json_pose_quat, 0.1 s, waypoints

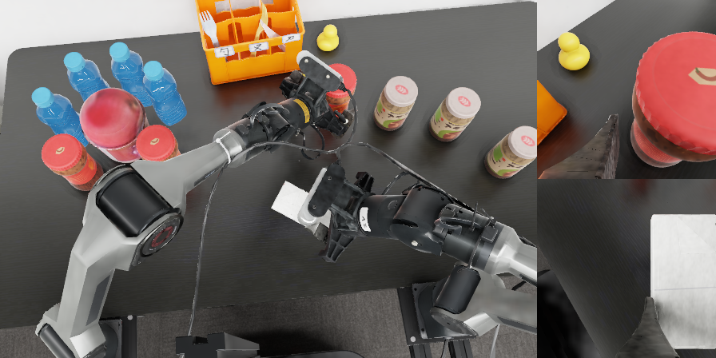R 149 -99 149, 29 44 -85, 83 -55 0, 49. L 392 -160 84, 50 -60 -62, -77 -64 1, 95. Camera -46 -5 895, 34 -2 -94, -11 -99 -1
{"right": {"position": [0.149, -0.099, 0.149], "rotation": [0.128, -0.847, -0.456, -0.243], "gripper": 0.049}, "left": {"position": [0.392, -0.160, 0.084], "rotation": [0.186, 0.817, -0.379, 0.393], "gripper": 0.095}}

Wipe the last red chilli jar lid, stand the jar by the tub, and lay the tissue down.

{"right": {"position": [0.149, -0.099, 0.148], "rotation": [0.131, -0.847, -0.456, -0.240], "gripper": 0.034}, "left": {"position": [0.399, -0.166, 0.082], "rotation": [0.189, 0.814, -0.379, 0.398], "gripper": 0.080}}
